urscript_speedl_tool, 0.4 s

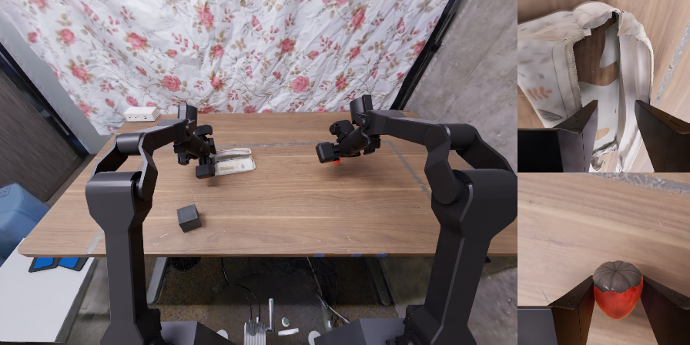R 263 477 526, -12 87 48, 97 0 25, 33. L -174 501 556, 26 83 49, -11 -47 87, 31. Camera 545, -1 73 69, 100 1 0

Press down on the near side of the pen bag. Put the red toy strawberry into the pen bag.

speedl(in_tool([0.009, -0.012, -0.008, 0.00, 0.00, 0.00]), a=5) # right
rq_move(174) # right
speedl(in_tool([0.000, 0.000, 0.000, 0.00, 0.00, 0.00]), a=5) # left
rq_move(163) # left
